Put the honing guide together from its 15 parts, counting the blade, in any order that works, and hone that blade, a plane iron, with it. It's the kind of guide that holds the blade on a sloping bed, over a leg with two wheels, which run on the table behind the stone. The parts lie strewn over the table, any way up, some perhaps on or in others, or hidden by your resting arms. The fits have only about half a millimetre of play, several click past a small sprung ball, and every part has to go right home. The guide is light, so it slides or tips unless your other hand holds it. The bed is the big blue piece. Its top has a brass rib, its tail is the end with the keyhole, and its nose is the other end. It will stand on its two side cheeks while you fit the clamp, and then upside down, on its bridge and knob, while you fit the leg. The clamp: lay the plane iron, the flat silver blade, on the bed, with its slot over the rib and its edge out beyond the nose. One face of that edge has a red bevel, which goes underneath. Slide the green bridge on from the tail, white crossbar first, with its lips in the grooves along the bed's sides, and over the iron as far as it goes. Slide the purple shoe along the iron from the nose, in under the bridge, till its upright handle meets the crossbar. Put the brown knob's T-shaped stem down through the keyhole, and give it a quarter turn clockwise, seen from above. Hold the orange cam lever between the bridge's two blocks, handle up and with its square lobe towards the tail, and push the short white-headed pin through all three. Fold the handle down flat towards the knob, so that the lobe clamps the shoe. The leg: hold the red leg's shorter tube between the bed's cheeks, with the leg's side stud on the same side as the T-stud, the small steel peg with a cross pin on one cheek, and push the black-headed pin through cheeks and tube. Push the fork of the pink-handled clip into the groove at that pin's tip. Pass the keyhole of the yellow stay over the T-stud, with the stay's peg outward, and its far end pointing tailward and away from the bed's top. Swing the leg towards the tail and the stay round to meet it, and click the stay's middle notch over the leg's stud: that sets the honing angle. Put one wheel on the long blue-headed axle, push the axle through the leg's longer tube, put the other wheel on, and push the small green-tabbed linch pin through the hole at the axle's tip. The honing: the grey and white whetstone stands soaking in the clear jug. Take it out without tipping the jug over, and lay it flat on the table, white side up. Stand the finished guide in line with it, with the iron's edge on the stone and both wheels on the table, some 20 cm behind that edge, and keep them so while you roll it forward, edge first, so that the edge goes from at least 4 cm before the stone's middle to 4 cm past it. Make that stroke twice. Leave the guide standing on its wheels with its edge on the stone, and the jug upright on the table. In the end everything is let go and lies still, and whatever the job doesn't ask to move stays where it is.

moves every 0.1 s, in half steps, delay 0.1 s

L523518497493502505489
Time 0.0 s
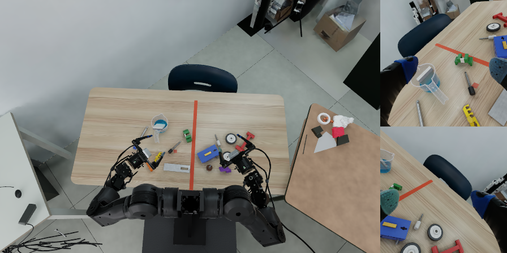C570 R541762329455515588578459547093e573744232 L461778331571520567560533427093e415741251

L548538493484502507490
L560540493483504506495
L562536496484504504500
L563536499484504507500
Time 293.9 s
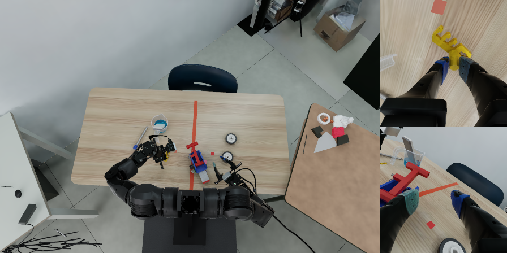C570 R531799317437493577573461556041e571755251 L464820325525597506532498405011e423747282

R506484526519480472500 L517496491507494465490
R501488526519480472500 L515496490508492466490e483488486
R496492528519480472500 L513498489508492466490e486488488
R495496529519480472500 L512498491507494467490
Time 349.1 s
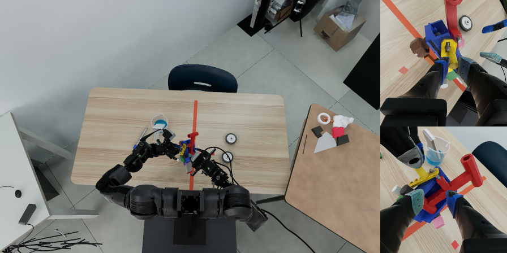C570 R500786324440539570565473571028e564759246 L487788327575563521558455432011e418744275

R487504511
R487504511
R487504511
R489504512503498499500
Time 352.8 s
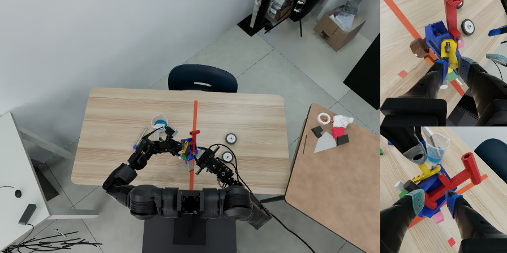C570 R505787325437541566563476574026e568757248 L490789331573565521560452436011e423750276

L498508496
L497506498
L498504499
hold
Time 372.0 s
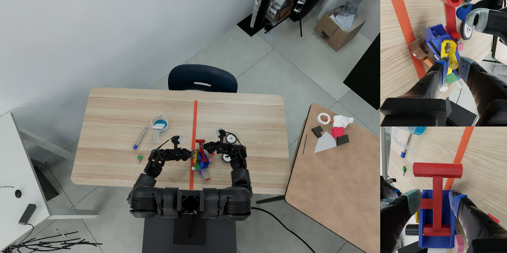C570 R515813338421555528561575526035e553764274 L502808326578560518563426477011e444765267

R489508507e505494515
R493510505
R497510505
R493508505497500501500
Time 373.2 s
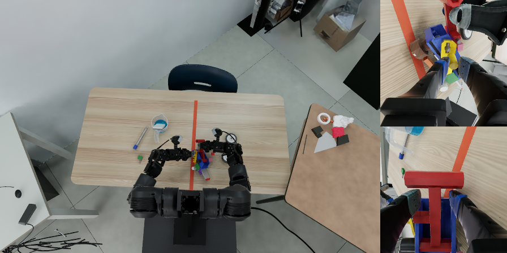C570 R511816340421555527561576524028e551763278 L502808326578560518563426477011e444765267

R500500500500500500479
R500500500500500500487
R500500500500500500487
R500500500500500500487
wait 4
L503498499502498504490
L504496500504496505490
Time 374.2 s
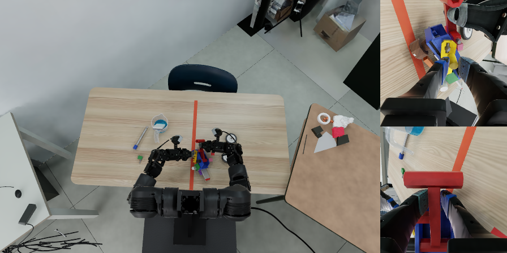C570 R511816340421555527561576524014e551763278 L502808326578560518563426477011e444765267

L504498498503494506490
L503500499505492507490
L501500498505494507490
L499500497504494509490
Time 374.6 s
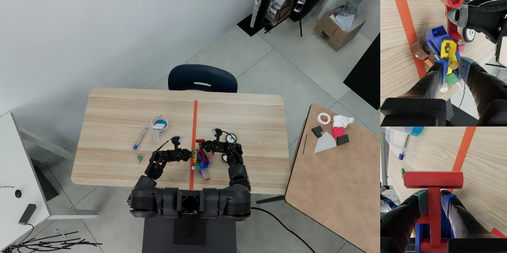C570 R511816340421555527561576525014e551763278 L502808326574563523567429478011e444765265

L499500497504494509490
L501500498504494509490
L498498499501496505490
L495496497
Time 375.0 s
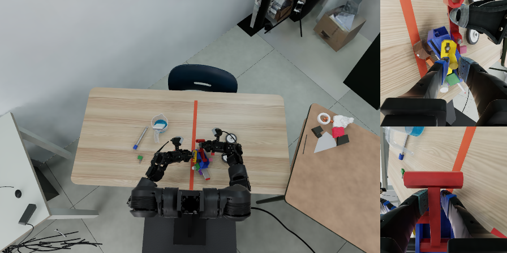C570 R511816340421555527561576525014e551763278 L502808325570566527572433479011e444766263

L493496496
L493494496
L492492498
L489492498
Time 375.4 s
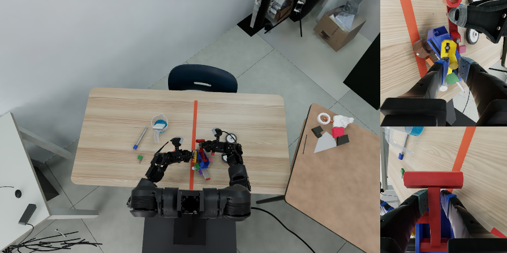C570 R511816340421555527561575525014e551763278 L502807325569567528572434479011e444765262

L490492497
L489492496
L487494495
L486494496
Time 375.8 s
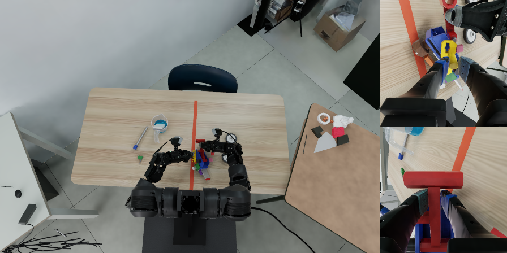C570 R511816340421555527561575525014e551763278 L501805325570566528571433478011e443765262

L490498497
L492502498
L495504497
L495504497
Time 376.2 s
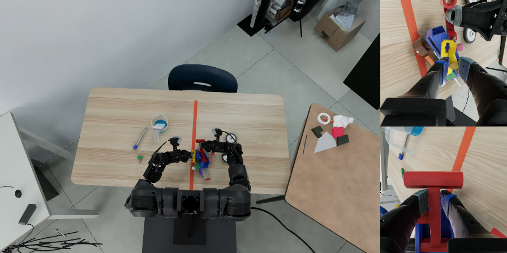C570 R511816340421555527561575525014e551763278 L500804324570566528572434478011e442765261

L494502499
L496502500
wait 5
L491504499502514508490
L482508499504526516490
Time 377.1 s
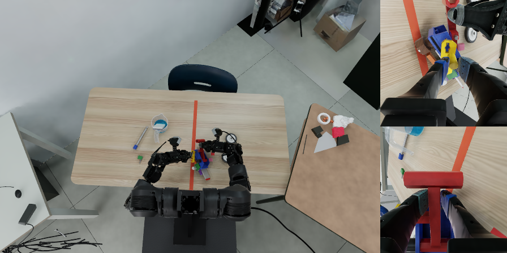C570 R511816340421555527561575525014e551763278 L499804324569567527572434478011e441764262

L475508507508532518490
L472508509509532521490
L472510509509530521490
L474508508508532518490
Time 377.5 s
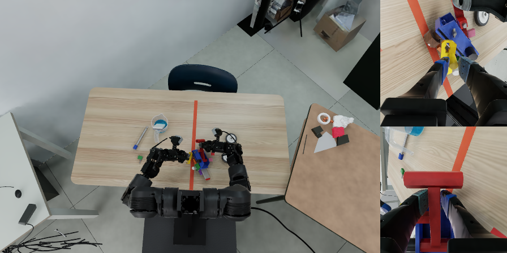C570 R511816340421555527561575525014e551763278 L495806323565575514573444460011e438763267

L473510507507532520490
L472508509509530521490
L474508508509530521490
L474510506507532520490
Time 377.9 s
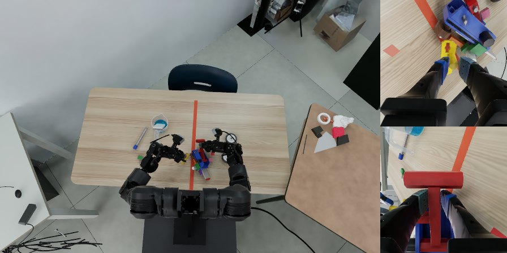C570 R511816340421555527561575525014e551763278 L490809322556583504569456442011e436761273

L473510507507532520490
L472510509506530522490
L473510507507530520490
L475508507507532520490
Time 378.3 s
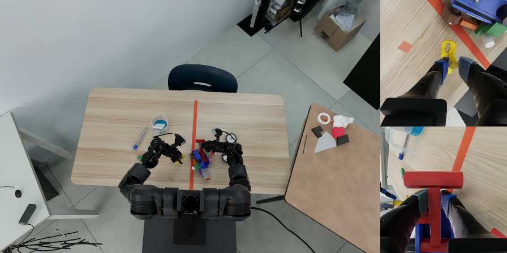C570 R511816340421555527561575525014e551763278 L485811322544590495559467426011e436759279

L474510506507532520490e490480533
L473510507507532520490e487476534
L468508512509532521490
L470506513509530521490
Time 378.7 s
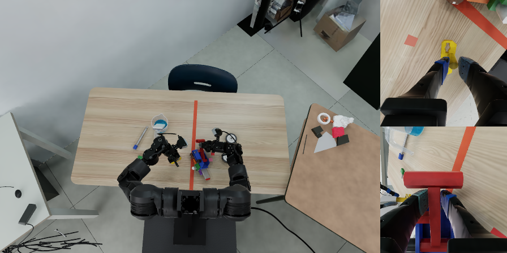C570 R511816340421555527561575525014e551763278 L480814321529595490543478413011e435756284

L473508507507530520490
L474510506507532520490e493476528
L484514504505522515490e493476528
L487514511505512507490
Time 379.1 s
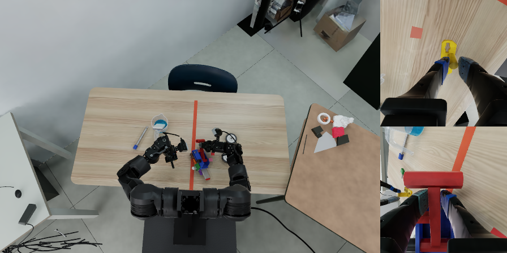C570 R511816340421555527561575525014e551763278 L475817321513599489526486404011e434753287

L490514513504506505490
L494514506502506504490
L499514502501506503490
L503514502500506500490e505492515
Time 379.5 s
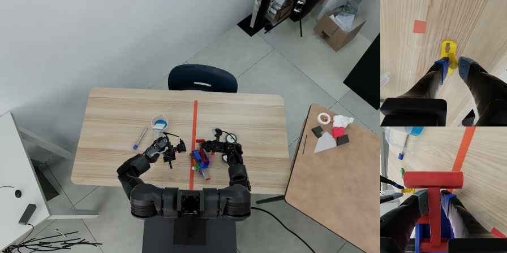C570 R511816340421555527561575525014e551763278 L472820322508599491523489403011e434752289

L503514502500506500490e505492515
L500506507
L503500506
L507500504
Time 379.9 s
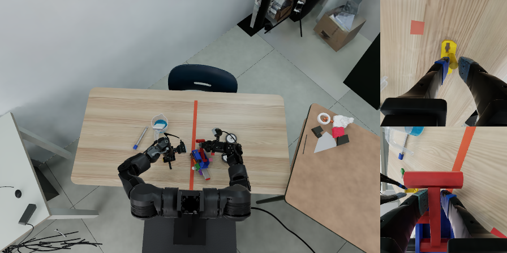C570 R511816340421555527561575525014e551763278 L472822322507599490520489403011e434751291

L507500504
L507500504
L505498503
L503498502
hold
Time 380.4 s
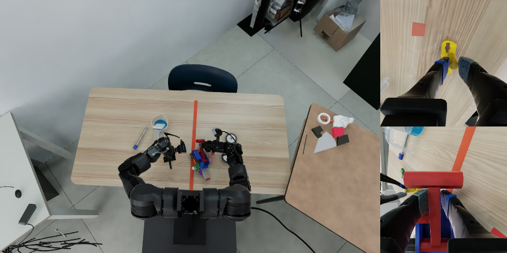C570 R511816340421555527561575525014e551763278 L472822322507599490520489403011e435751291

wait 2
L503506499499502502490
L502510501
L502512501
L500512500
L498512499
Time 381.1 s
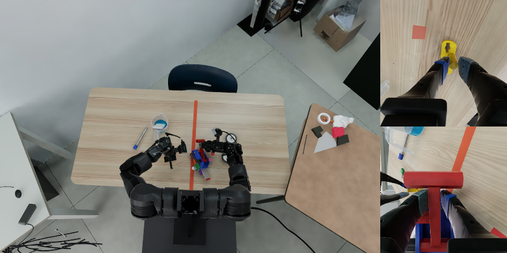C570 R511816340421555527561575525014e551763278 L473824323507599490519489403011e436752291

L499512497
L500514496
L500514496
L499510495
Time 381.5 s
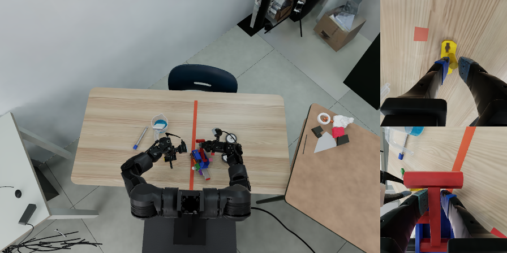C570 R511816340421555527561575525014e551763278 L473826324507599491519490402011e437752292

L500500500
hold
hold
hold
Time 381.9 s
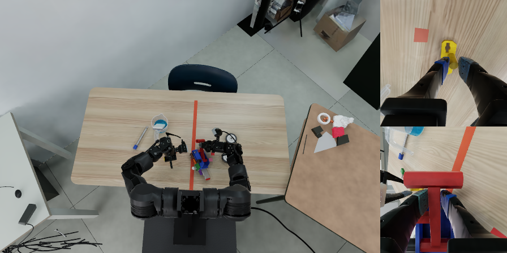C570 R511816340421555527561575525014e551763278 L473826324506599491519490402011e438752292

hold
L497500501502500501490
L495500501
L496500500500500500516
L497500501500500500516
L497500501500500500512
hold
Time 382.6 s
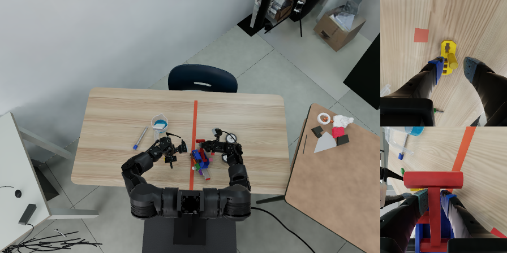C570 R511816340421555527561575525014e551763278 L473826324507599491519490402025e438752292

hold
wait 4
L496476502
L494454506
L494442510
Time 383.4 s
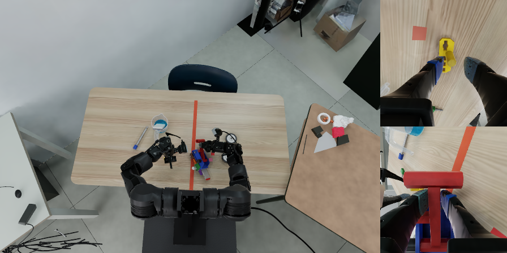C570 R511816340421555527561575525014e551763278 L473824323506599489518488402026e437751292

L491438516
L493462512
L495484509
L496496502
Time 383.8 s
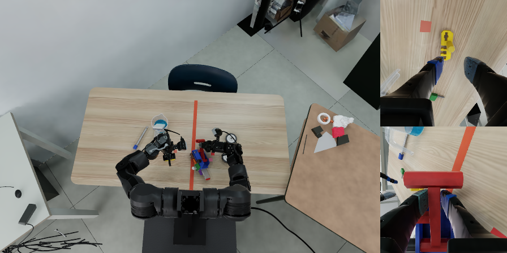C570 R511816340421555527561575525014e551763278 L472815324507599490517489402026e433749292

hold
hold
L503500502502496501500e501502498
L512502503505490499500e506508494
L529504503509484496500e510518487
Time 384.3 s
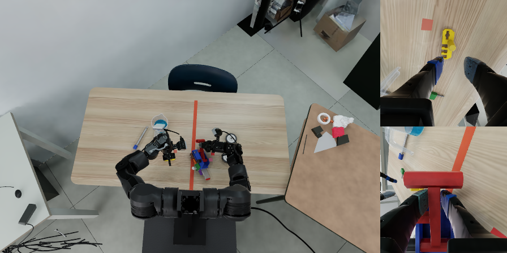C570 R511816340421555527561575525014e551763278 L472815325507599492521491403026e433749292

L541506496510478494500e516528479
L552508493510472490500e523536472
L558508492510464487500e527542465
L554508490511454485500e530544455
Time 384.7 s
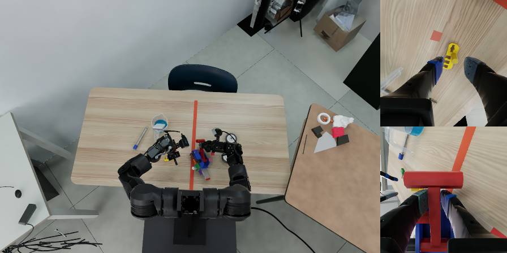C570 R511816340421555527561575525014e551763278 L478814328510599504540499408026e436754288

L548506488509446484500e533544447
L534506485506440485500e534542441
L520506481505434487500e536538438
L506506478503430488500e536534433
